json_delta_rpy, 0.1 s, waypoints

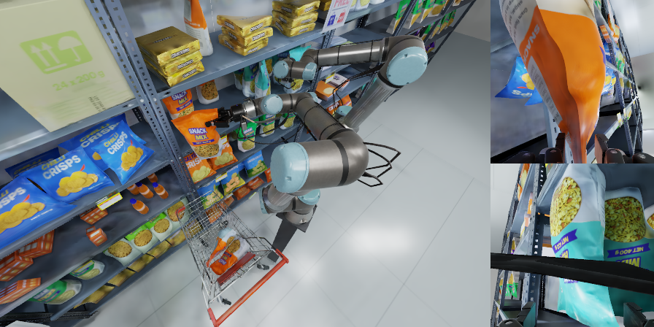R 393 -366 252, 12 -94 -31, 99 12 0, 87. L 506 316 248, 68 72 -15, -70 70 17, 33. Camera 5 788 844, 32 -50 -81, -84 -54 0

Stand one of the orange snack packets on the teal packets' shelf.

{"right": {"position": {"x": 0.0, "y": 0.9, "z": 0.3}, "rotation": {"roll": -0.1, "pitch": -0.1, "yaw": -0.2}}, "left": {"position": {"x": 26.1, "y": -27.0, "z": -8.3}, "rotation": {"roll": 7.8, "pitch": 6.4, "yaw": -3.9}, "grip": 0.00}}
